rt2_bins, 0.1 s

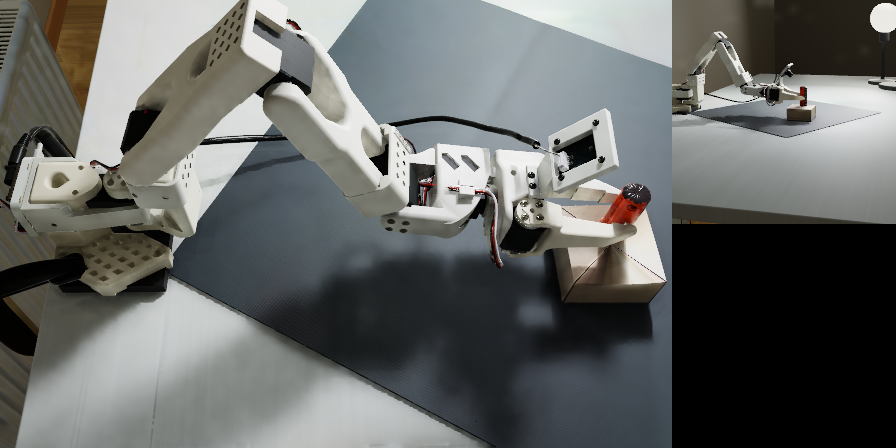R 347 -28 61, 100 -5 -8, 5 100 2, 18. Camera 151 -281 476, 0 52 -85, 100 -1 0

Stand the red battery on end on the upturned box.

0 128 128 128 128 128 128 255
